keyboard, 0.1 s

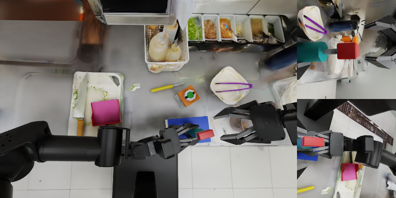R 205 399 -20, -69 70 -18, -26 -1 97, 50. L 170 519 -45, 96 16 25, 25 -1 -97, 30. Camera 707, 1 99 14, 100 -1 0

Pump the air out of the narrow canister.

R> w6 L> r2 x11
